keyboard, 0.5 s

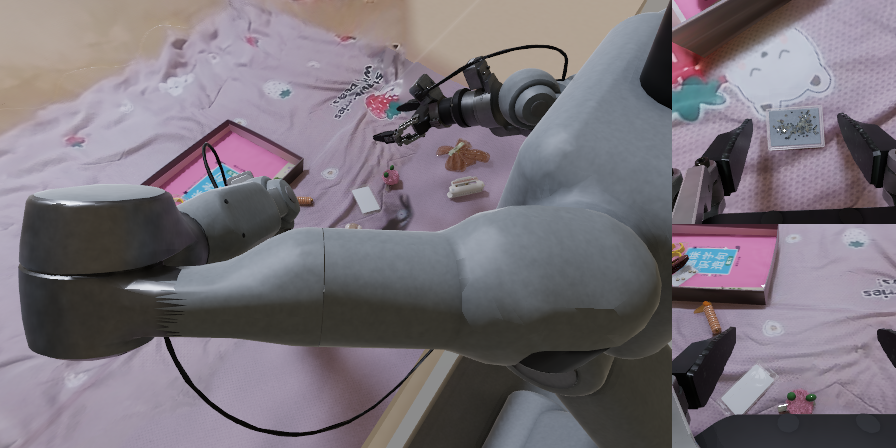R 102 696 798, -71 57 42, 51 -1 86, 100. L -148 826 551, -15 94 31, 90 0 43, 62. Camera 858, 0 79 61, 100 0 0

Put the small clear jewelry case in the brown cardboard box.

L> f10
